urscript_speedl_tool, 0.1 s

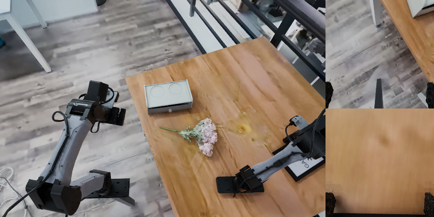R 630 936 375, -17 94 30, 88 1 47, 89. L -226 731 394, 8 91 40, 98 -1 -19, 94. Camera 952, -2 86 51, 100 2 0

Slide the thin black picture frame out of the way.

speedl(in_tool([-0.102, 0.004, -0.034, -0.01, -0.01, 0.03]), a=5) # right
rq_move(10) # right
speedl(in_tool([0.000, 0.000, 0.000, 0.00, 0.00, 0.00]), a=5) # left
rq_move(0) # left
